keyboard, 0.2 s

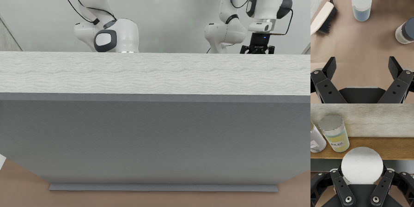R -96 590 415, 2 61 -79, -100 1 -2, 77. L 483 607 680, 0 88 -47, -100 0 1, 88. Camera 879, 1 80 60, 100 -1 0

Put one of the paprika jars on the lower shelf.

R> x40
